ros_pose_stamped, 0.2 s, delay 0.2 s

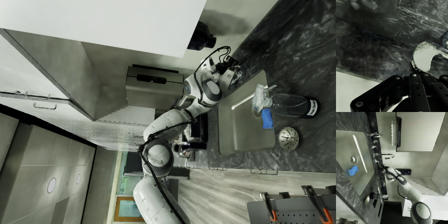R 839 -77 96, 58 -9 -81, -8 98 -16, 1. Camera 130 -600 555, 54 83 -14, 2 -18 -98
pose: {position: {x: 0.8389, y: -0.0773, z: 0.0961}, orientation: {x: -0.061, y: 0.949, z: -0.065, w: 0.303}}
gripper: {position: 0.0007}

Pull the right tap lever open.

pose: {position: {x: 0.8001, y: -0.0667, z: 0.0843}, orientation: {x: -0.059, y: 0.952, z: -0.061, w: 0.293}}
gripper: {position: 0.0001}
